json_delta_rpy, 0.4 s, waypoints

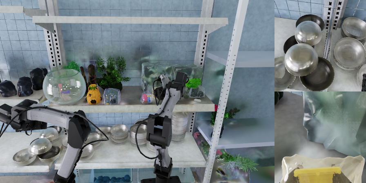R 296 -248 396, 82 47 -32, 49 -87 0, 31. L 188 395 297, 84 0 -55, 2 -100 3, 94. Camera -720 5 833, 91 -13 -38, -14 -99 1

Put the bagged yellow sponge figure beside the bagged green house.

{"right": {"position": {"x": 3.1, "y": -6.1, "z": 26.2}, "rotation": {"roll": -2.0, "pitch": 1.8, "yaw": -5.3}, "grip": 0.26}, "left": {"position": {"x": 0.0, "y": -0.3, "z": 0.2}, "rotation": {"roll": 0.0, "pitch": 0.0, "yaw": -0.1}}}
